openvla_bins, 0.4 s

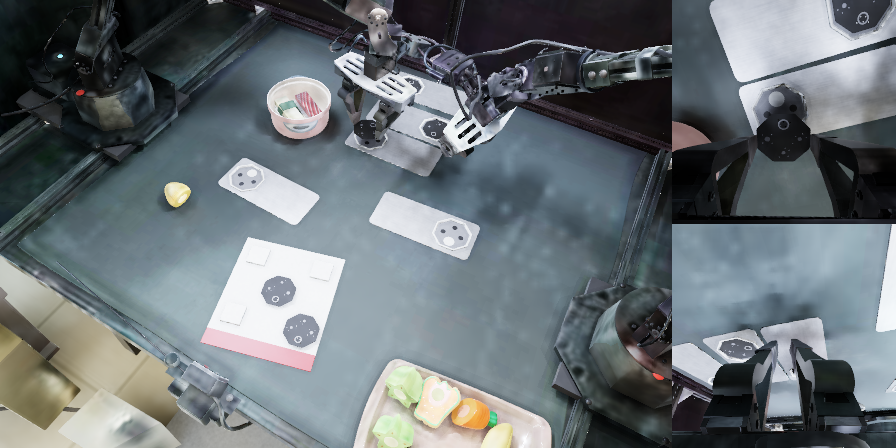R 190 -130 880, -32 26 91, -72 55 -41, 10. L 56 -172 921, -1 60 80, 71 57 -42, 45. Camera 683, 0 -59 -81

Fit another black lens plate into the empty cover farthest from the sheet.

119 127 136 128 128 128 38 130 128 133 127 120 115 170
